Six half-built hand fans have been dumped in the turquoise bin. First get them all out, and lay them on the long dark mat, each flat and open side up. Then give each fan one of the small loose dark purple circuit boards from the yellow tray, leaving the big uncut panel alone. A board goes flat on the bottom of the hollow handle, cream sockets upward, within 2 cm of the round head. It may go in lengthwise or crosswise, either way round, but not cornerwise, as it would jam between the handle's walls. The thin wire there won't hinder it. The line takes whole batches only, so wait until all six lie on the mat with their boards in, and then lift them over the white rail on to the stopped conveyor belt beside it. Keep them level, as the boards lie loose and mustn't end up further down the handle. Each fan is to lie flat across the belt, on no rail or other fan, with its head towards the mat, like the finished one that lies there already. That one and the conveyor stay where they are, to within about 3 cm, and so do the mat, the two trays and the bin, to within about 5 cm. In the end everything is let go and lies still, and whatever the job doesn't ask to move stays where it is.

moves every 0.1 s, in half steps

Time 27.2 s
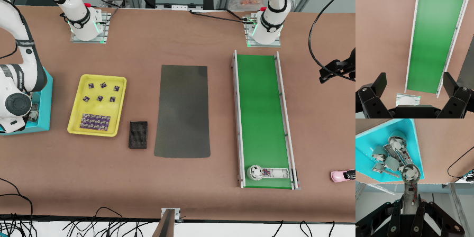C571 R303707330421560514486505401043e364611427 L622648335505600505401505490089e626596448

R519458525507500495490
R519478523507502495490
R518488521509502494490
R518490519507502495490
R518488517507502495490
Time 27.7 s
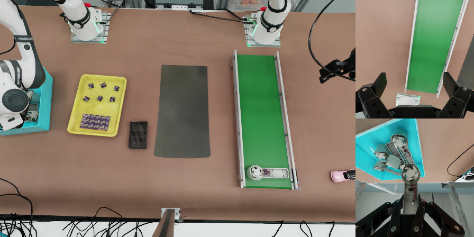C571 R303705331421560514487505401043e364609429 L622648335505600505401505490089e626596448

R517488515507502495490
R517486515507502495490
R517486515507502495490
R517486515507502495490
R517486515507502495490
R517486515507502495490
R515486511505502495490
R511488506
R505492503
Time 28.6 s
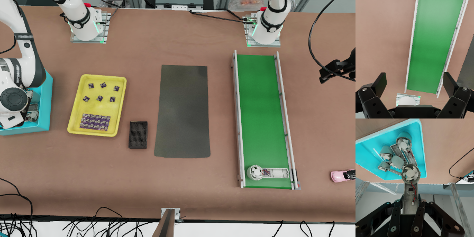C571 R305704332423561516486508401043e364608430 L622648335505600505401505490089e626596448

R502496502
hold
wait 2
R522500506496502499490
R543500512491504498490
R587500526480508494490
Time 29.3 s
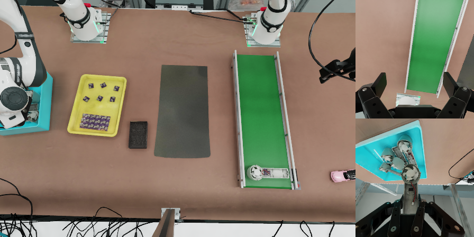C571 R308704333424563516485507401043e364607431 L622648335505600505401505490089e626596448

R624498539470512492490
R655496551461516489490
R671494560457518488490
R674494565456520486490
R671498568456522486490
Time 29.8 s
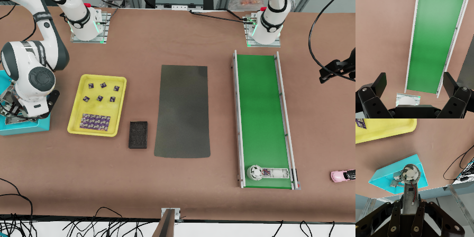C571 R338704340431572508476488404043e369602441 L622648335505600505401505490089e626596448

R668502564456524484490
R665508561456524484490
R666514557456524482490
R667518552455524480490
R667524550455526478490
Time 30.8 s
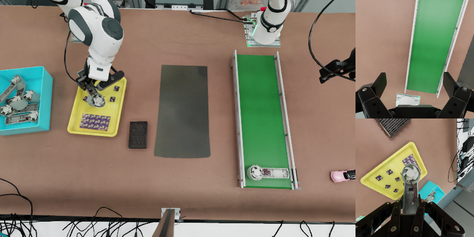C571 R405709361449585488444457429043e377597457 L622648335505600505401505490089e626596448

R670528544462528473490
R672530543462528473490
R676534543464530471490
R679540540467530470490
R681544537469530467490
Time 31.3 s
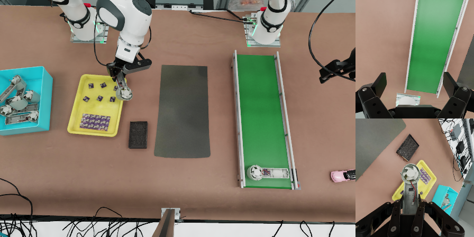C571 R436713372461588475427453449043e382597458 L622648335505600505401505490089e626596448

R686542532469530467490
R691540527469530467490
R692540523469530467490
R695540518469530467490
R697542518471528467490
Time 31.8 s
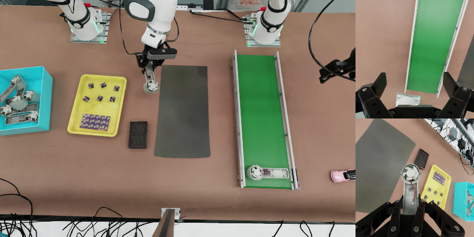C571 R467718383473590465412462471043e391601454 L622648335505600505401505490089e626596448

R699542517471528465490
R702542519471528465490
R702542521472528463490
R702542523474528462490
R702542521474528462490
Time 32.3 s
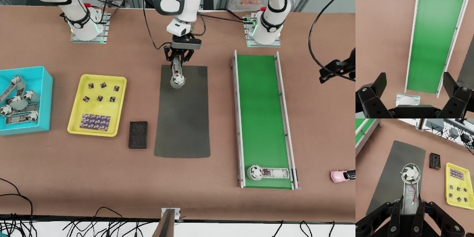C571 R500722393485588455403479490043e406610449 L622648335505600505401505490089e626596448

R704542519474530462490
R682562513477526466490
R660580507478524470490
R613602492484518479490
R574614481487512486490
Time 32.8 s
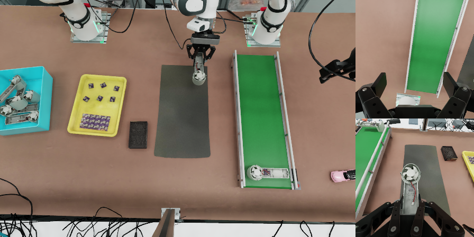C571 R526733400494586449400495504043e422624449 L622648335505600505401505490089e626596448

R546616473490508492490
R533610471490506492490
R527594474492504491490
R528580478492502491490
R527562482492502491490
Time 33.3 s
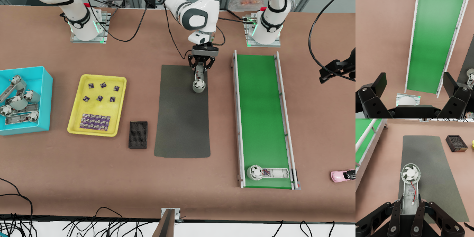C571 R528751399493585448400496506043e429635447 L622648335505600505401505490089e626596448

R527550482491500494490
R525534483491500494490
R525524483491500494490
R525516483492502491490
R523514483492502491490
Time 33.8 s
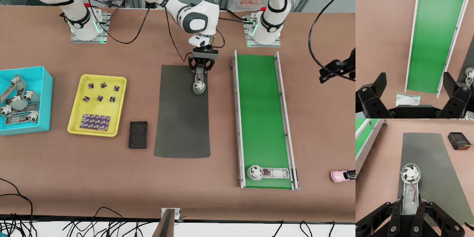C571 R528754399493585448400496506043e431637446 L622648335505600505401505490089e626596448

R521514484492502491490
R521514484493500493490
R519514484493500493490
R519514484493500493490
R519514484493500493490
R519514484493500493490
R519514484491500494490
R518514486493502495490
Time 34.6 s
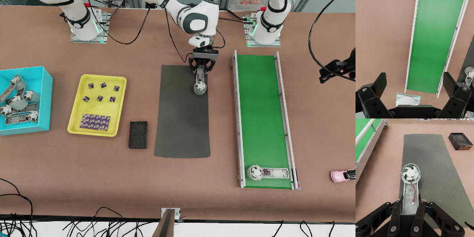C571 R529755398495584447400498506043e431638446 L622648335505600505401505490089e626596448

R513514491495502497490
R511508494
R509504494
R507502495
R507502495
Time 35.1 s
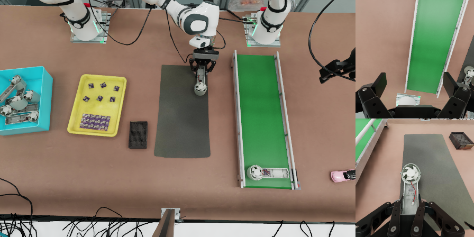C571 R530755397495584446400498507043e432639446 L622648335505600505401505490089e626596448

R505504497
R505504497
R504504497
R503504495
R503504495
R504504497
R504504497
R504504497
R504504499
hold
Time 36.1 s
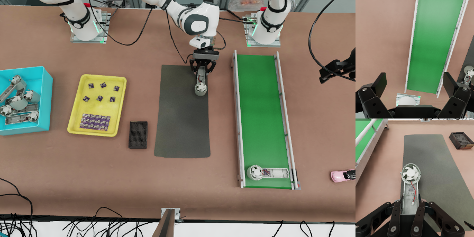C571 R531756397495583445400499507043e432640447 L622648335505600505401505490089e626596448

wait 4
R500502498
R498508498
R498512500
R498514500
R500512502500500500515
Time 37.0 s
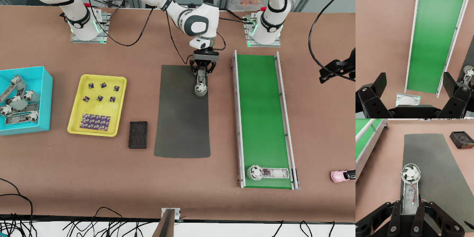C571 R531757397495583445400499507043e432641446 L622648335505600505401505490089e626596448

R500506502500500500515
R502502500500500500515
R500500500500500500509
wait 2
R498486513
R500468522
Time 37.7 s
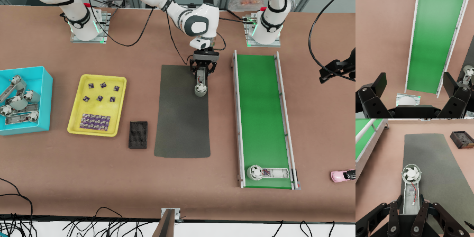C571 R532757397496583445400499507058e432640447 L622648335505600505401505490089e626596448

R500424518
R494382511
R473342499
R451322498505500503500
R394352499511500504500
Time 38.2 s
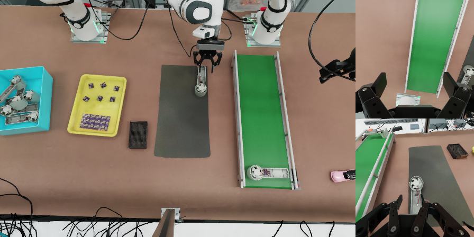C571 R535736395499581442400504507058e428631449 L622648335505600505401505490089e626596448

R339394501513498504500
R293444505515498505500
R270480511517496503500
R261498517516496501500
R260500521516498499500
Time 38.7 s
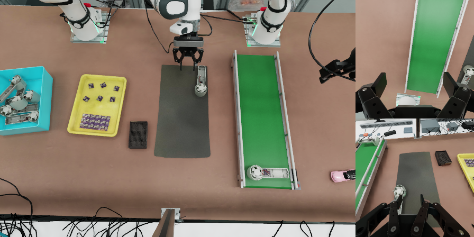C571 R508726390501584445400505506058e408611451 L622648335505600505401505490089e626596448

R262496523514500497500
R265492520512500498500
R269490517509500496500
R271488515507498496500
R272488513507498496500
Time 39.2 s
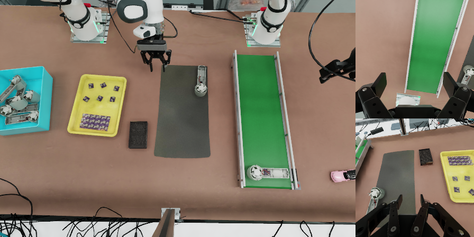C571 R472726389504587450401509508058e386598460 L622648335505600505401505490089e626596448

R276488512505496497500
R278488512505496497500
R282488513505496497500
R284490512505496495500
R289490514505496495500
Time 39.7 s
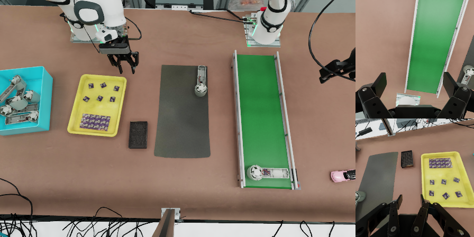C571 R439725386507588453401511508058e369593472 L622648335505600505401505490089e626596448

R293490517505498493466
R298492518505498493466
R304492521504498491468
R311492521504498489486
R317492522504498489500
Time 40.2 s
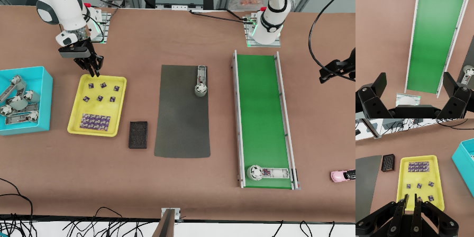C571 R398724382509589456401514509024e350595486 L622648335505600505401505490089e626596448

R377494527502498489500e334568590
R431496532505496493500e370558573
R481498536503494493500
R515496536501492496500
R520500531502492500500
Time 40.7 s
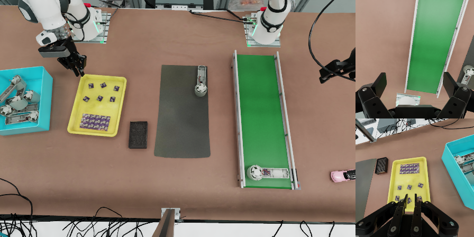C571 R385723383512589456402518510024e333601494 L622648335505600505401505490089e626596448

R516504527502494500500
R513504526
R511502524
R509502523
R509502523
R511502522
R511502524
R511502524
R511502524
R511502524
R511502524
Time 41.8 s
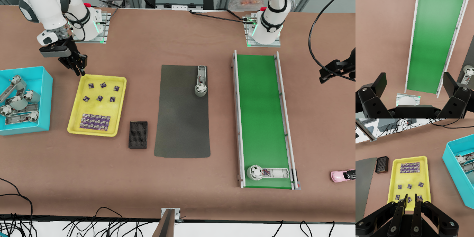C571 R385724384512589457402518509024e332602494 L622648335505600505401505490089e626596448

R510500520
R507498515
R504496507
R501496504
hold
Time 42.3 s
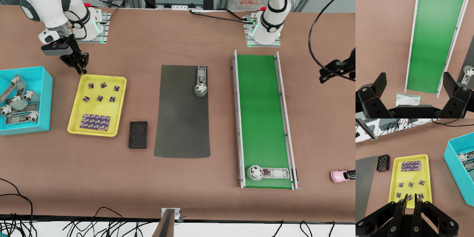C571 R387724386513590457402518508024e330603496 L622648335505600505401505490089e626596448

hold
hold
hold
R484498481
R469496459
R434490415
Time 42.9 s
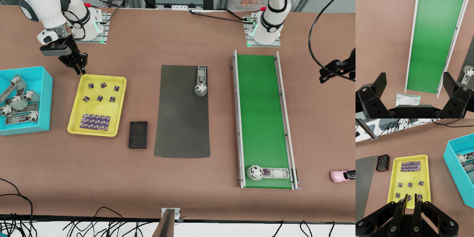C571 R384724384513589457402518507024e329604495 L622648335505600505401505490089e626596448

R406486374
R370486350
R344492343
R321498381505502503500
R309500420507502503500
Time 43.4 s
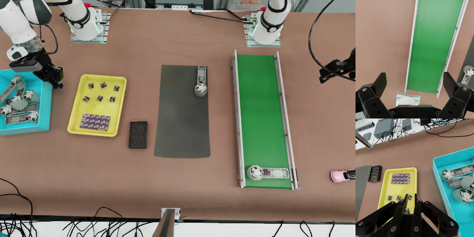C571 R359722364516590458402520506024e321607489 L622648335505600505401505490089e626596448

R306496479506502501500
R315490523505500495500
R327482553504500487500
R332476566501500484500
R337476563498502482500e476574623
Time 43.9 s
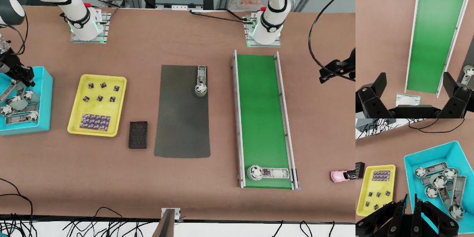C571 R328725370515593466402519507024e313616500 L622648335505600505401505490089e626596448

R340480556497502484500e489562596
R346492535498504488500
R349502518499504494500
R365508498
R379508487
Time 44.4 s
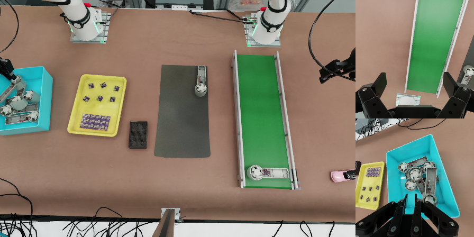C571 R300729381523591466404526507024e309628513 L622648335505600505401505490089e626596448

R406502478
R426494474
R448484476
R461478479
R468474482
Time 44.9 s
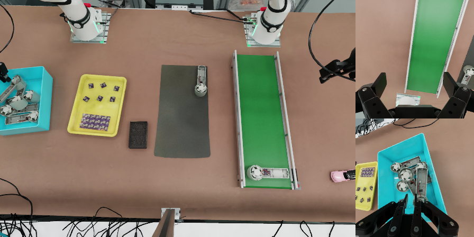C571 R293732380523591467404527506024e305630510 L622648335505600505401505490089e626596448

R470472483496504501500
R470472483496504501500
R470472483496504501500
R470472483496506501500
R470472483496506501500
R470472483496506501500
R470472483496506501500
R470472483496506501500
R475474485
R484480489
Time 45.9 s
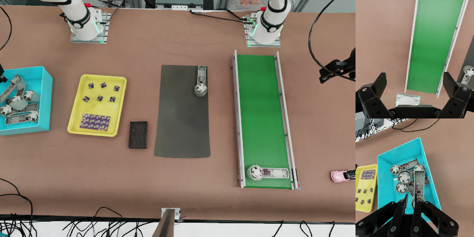C571 R290730378523591465404527508024e305630510 L622648335505600505401505490089e626596448

R493488493
R498494498
R500496500
R498496500
R498496500
R498496500
R498496500
R498496500
R498496500
R498496502
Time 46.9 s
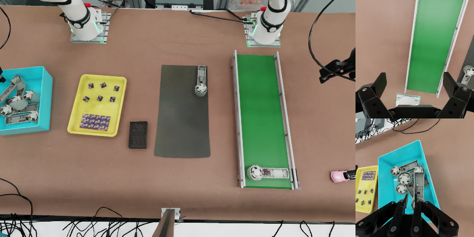C571 R289729378523591464404527508024e305630510 L622648335505600505401505490089e626596448

R496498503
R497500505
R497502505
R497502505
R497502505
R497502505
R497502505
R497502505
R497502505
R497502505
R497502505
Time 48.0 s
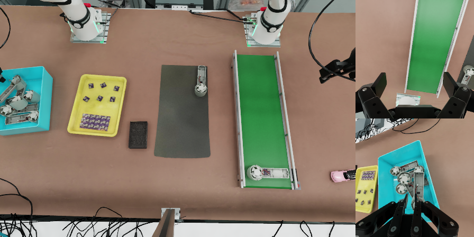C571 R289729378522591465404527508024e305629510 L622648335505600505401505490089e626596448

hold
hold
hold
hold
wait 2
R500506502500502508500
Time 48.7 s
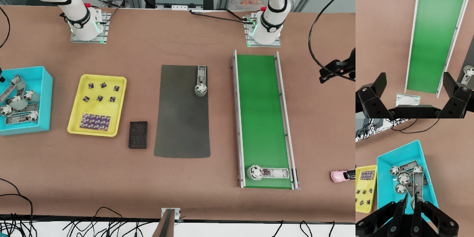C571 R289729378521591465404526508024e306627509 L622648335505600505401505490089e626596448

R498510502503506516500
R497522507506510531531
R493534514511516547531
R492558520514518548529
R493578524515518546514
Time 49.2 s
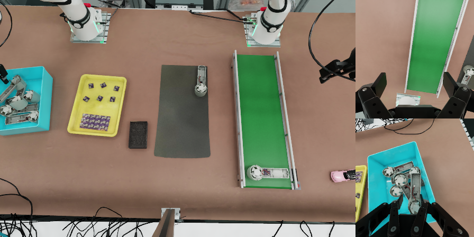C571 R288731377506593464402512513054e310620504 L622648335505600505401505490089e626596448

R489588518513512532500
R487584505510508520500
R486568491507504513500
R488556480502504508500
R487540474
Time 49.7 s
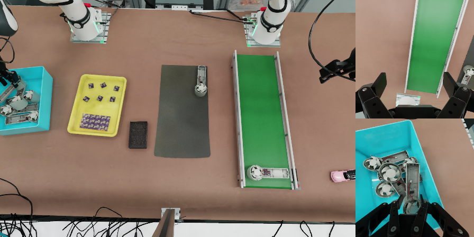C571 R288746380492595470402498518055e314612487 L622648335505600505401505490089e626596448

R487532476
R490522480
R495514483
R497512484
R499510486
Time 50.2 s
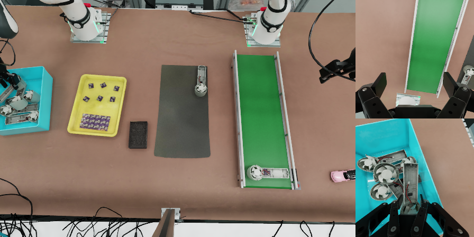C571 R287748379491595471402496518055e312613484 L622648335505600505401505490089e626596448

R499510486
R499510486
R499510486
R501510485
R501510485
R504508487
R504506487
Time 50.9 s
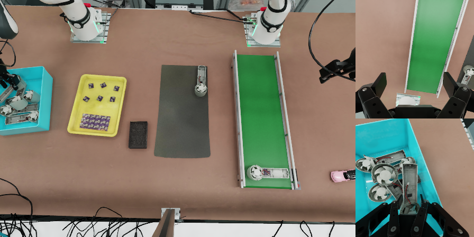C571 R286748378490595471402495519055e312613483 L622648335505600505401505490089e626596448

R504506489
R504506491
R504506491
R504506491
R504506491
R504506491
R504506491
R503506493
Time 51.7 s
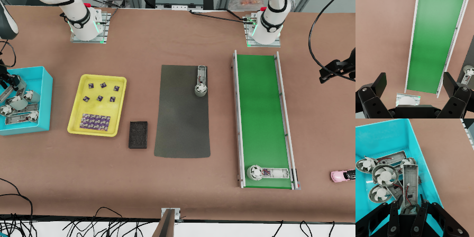C571 R286749377490595469402496519055e311614483 L622648335505600505401505490089e626596448

R501504496
hold
hold
hold
hold
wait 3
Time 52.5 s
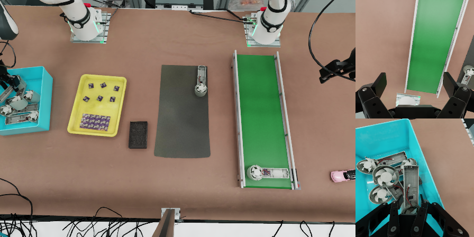C571 R287749376491595469402497519055e310615484 L622648335505600505401505490089e626596448

R498500502502500502460
R498500502502500500460
R500500502500500500460
R500498502500500500460
R500498502500500500460
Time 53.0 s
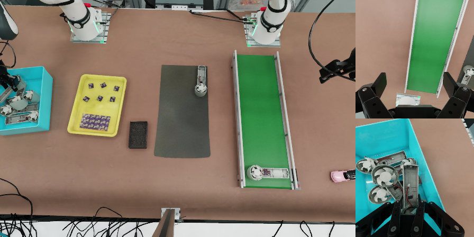C571 R287749377491595469402497519042e310615484 L622648335505600505401505490089e626596448

R500498502500500500460
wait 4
R499482496
R500466492
R500436488
R500412488
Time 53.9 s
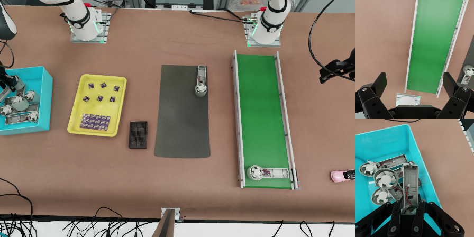C571 R287744374490595469402497520042e311614485 L622648335505600505401505490089e626596448

R498386492
R500372498
R503380504
R507394507
R511424506501494496490
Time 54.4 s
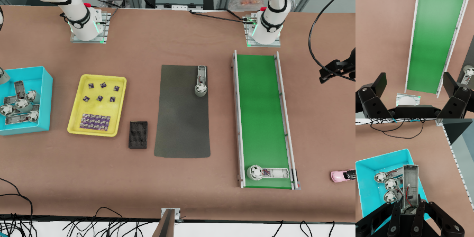C571 R285722372487594470403494521042e319609494 L622648335505600505401505490089e626596448

R515446505501494494490
R515470503498494492490
R515484503498494492490
R515492503498494492490
R515496505500494492490
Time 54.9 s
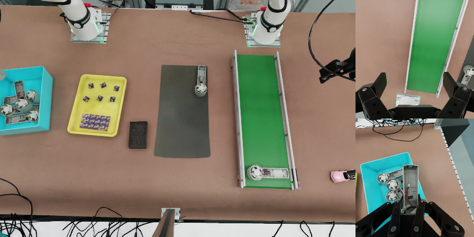C571 R285718372487594470403494521042e320609497 L622648335505600505401505490089e626596448

R515496505500494492490
R513496504501494494490
R513494504499494494490
R513494504499494494490
R513494504499494494490
R513494504499494494490
R513496504499494494490
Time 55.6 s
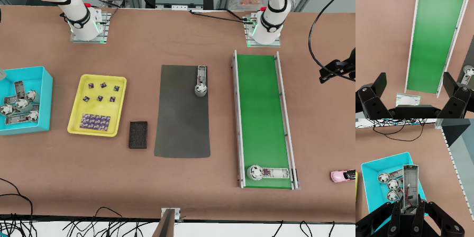C571 R285717372488595470402494521042e320609497 L622648335505600505401505490089e626596448

R513496504499494494490
R511500504499496496490
R511502504
R511502504
R511502504
R511502504
R509504504
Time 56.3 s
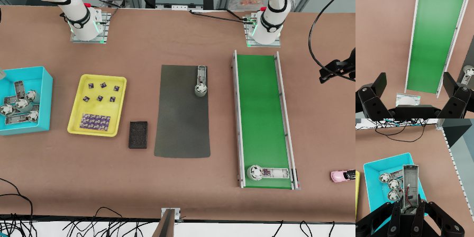C571 R285717372489594469402495520042e320609498 L622648335505600505401505490089e626596448

R509504504
R509504504
R509504504
R509504504
R509504502
